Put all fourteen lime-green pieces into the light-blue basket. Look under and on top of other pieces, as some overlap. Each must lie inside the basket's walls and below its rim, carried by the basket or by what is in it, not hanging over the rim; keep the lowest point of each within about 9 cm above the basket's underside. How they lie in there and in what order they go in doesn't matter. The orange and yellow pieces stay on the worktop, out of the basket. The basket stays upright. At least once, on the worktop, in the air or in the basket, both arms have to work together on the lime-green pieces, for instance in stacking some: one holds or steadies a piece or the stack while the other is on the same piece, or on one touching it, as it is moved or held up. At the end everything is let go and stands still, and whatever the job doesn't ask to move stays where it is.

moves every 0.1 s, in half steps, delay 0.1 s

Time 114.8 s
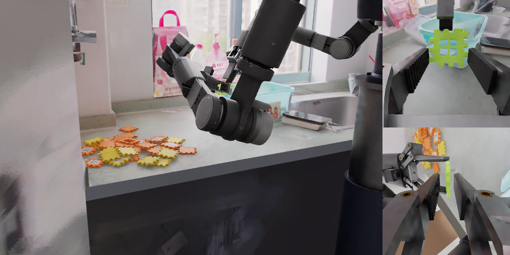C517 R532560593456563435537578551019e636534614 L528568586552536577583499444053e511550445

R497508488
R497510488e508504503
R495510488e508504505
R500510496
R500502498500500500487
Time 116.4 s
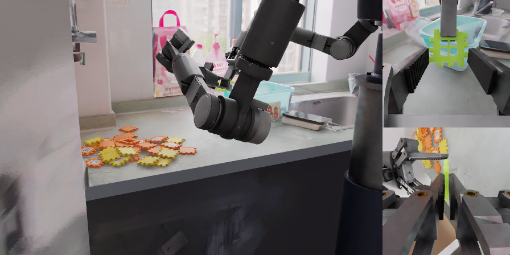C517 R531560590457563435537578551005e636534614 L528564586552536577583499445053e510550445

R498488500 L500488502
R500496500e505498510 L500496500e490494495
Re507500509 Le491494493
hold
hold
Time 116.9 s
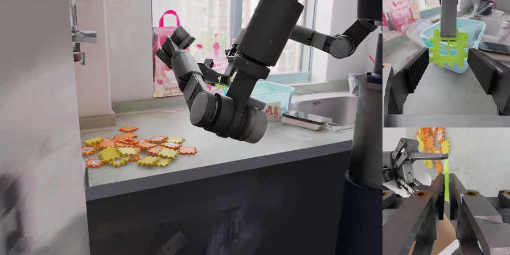C517 R531558590457563435537578551005e636533615 L528562586552536577583499445053e509549445

hold
L500500500500500500515
L500500500500500500515
L500498500500500500513
L500500500500500500505
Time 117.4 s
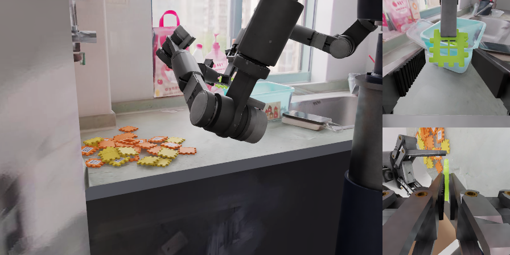C517 R531558590457563435537578550005e636533615 L528562586552536577583499445064e509548445

hold
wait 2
R502490506 L498494496496500504508
R507482511 L496488494491500507508
R520466521518502501500 L491474489489500509507
R530452528534502501500 L487464483491500509500
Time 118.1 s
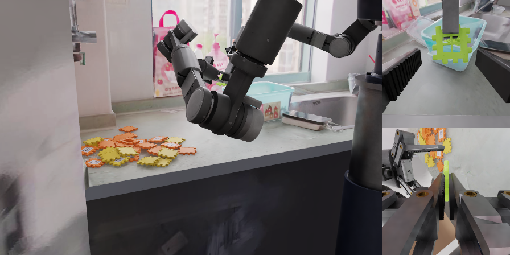C517 R532555590457564436537577552004e636533616 L527560585551541576583499445072e506546445

R545444537540500503500 L484454477491500509500
R558444544540502501500 L482450475489500509500
R562444547540502501500 L480446476491500509500
R562444547540502501500 L478444476491500509500
R554448546542502501500 L480450477491500509500e397376472
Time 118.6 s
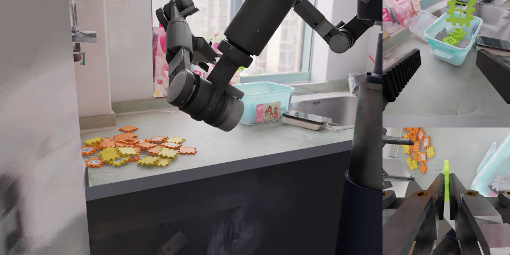C517 R546541600457582462538555574005e638529625 L524549579548552571584498445073e495536445

R547454540542502501500 L480456479489500511500e364300449
R526472522524500502500 L472488474489500513500e423370468
R504490506506500502500e505490514 L479496490497500508500
R500500502
hold
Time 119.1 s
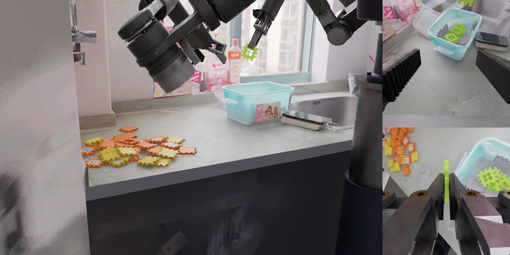C517 R553533606456588481539538584005e639523631 L520542575544558568584500445073e477510438

hold
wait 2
R498528500504502496500e504508496
R492598505511508485500e513530483
R496672506520510476500e522550468
R514712503528508472500e529562460
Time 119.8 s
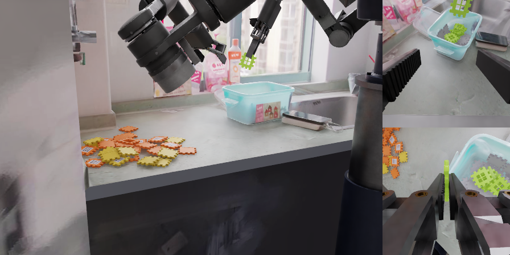C517 R552547609461591489545529584005e640525630 L520542575544559568584500445073e477510438

R528698500528504472500e527556460
R526632496521500480500e518536473
R514556495508498493500e509516487
R504512498
hold
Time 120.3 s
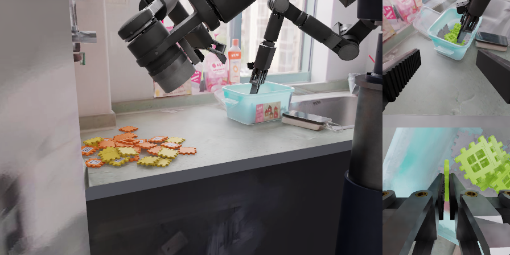C517 R556581609476597505551508586005e645535623 L520542575544559568584500445073e477510438

hold
hold
R500500498500500500516
R500500500500500500516
R500500500500500500512
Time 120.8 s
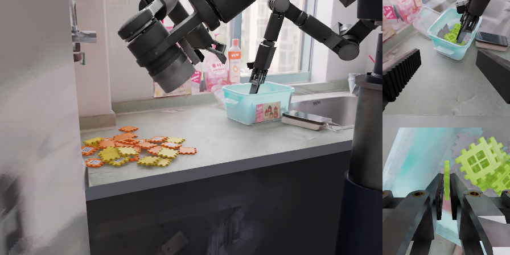C517 R556580609476597505551508586013e645535623 L520542575544559568584500445073e477510438

hold
hold
hold
hold
R504484500500500500509
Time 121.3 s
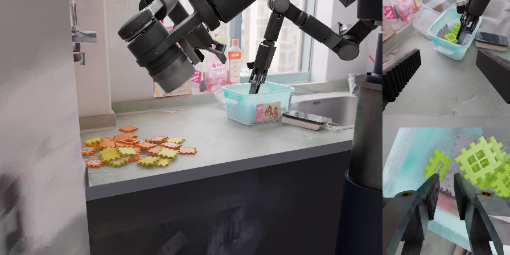C517 R556580609476597505551508586019e645535623 L520542575544559568584500445073e477510438

R508466497500500500509
R514434497500500500507
R520412494
R514416497502500502540
R510430497502500502540
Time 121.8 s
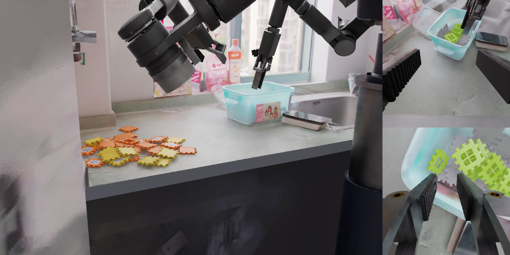C517 R560567608477597506551507586032e642531625 L520542575544559568584500445073e477510438

R504460500500500502538e489476515
R498486500500500502519e499488512
R498498500500500500508
hold
hold
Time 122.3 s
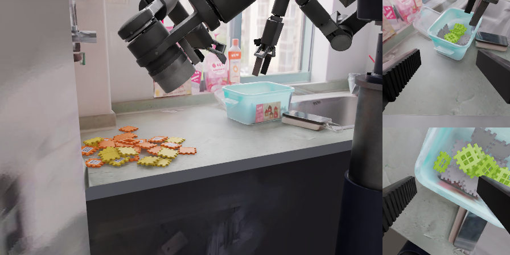C517 R561560607476597505550508586074e640527627 L520542575544559568584500445073e477510438

hold
hold
hold
hold
hold
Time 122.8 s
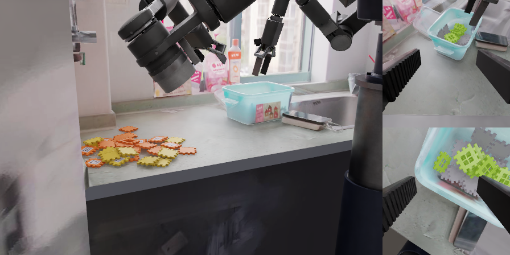C517 R561560607476597505550508586074e640527627 L520542575544559568584500445073e477510438

hold
hold
hold
hold
hold
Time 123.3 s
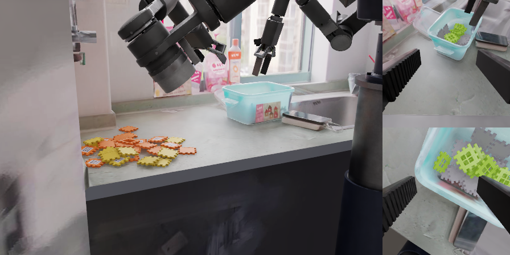C517 R561560607476597505550508586074e639527627 L520542575544559568584500445073e477510438

done
